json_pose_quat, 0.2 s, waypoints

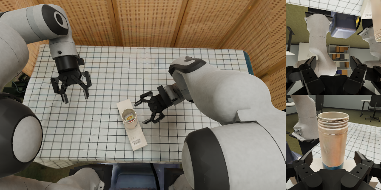R 327 1 154, -45 83 -32, 88 48 2, 85. L 337 246 300, -86 -25 -45, 29 -96 0, 68. Camera 149 -17 863, 36 1 -93, 5 -100 1
{"right": {"position": [0.327, 0.001, 0.154], "rotation": [0.496, -0.408, -0.704, -0.303], "gripper": 0.085}, "left": {"position": [0.337, 0.246, 0.300], "rotation": [0.075, 0.841, 0.123, -0.521], "gripper": 0.068}}

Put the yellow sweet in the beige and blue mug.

{"right": {"position": [0.344, -0.031, 0.197], "rotation": [0.510, -0.404, -0.700, -0.295]}, "left": {"position": [0.338, 0.246, 0.299], "rotation": [0.075, 0.842, 0.123, -0.519]}}
